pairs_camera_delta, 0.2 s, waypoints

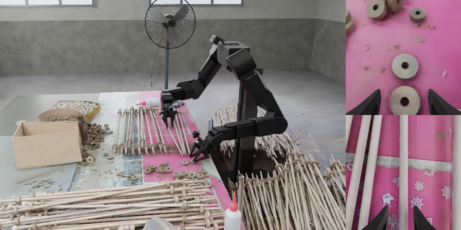R -20 70 2084, 10 98 -17, -98 6 -20, 26. L 102 212 1700, -72 69 -1, -33 -32 89, 50. Camera 811, 0 -94 -34

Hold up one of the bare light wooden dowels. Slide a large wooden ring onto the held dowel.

R: position x=-3 y=+4 z=+5 rotation rx=+0.3 ry=+0.7 rz=-0.1 grip=-1 | L: position x=+0 y=+7 z=+2 rotation rx=+0.0 ry=+0.5 rz=+0.0 grip=-1
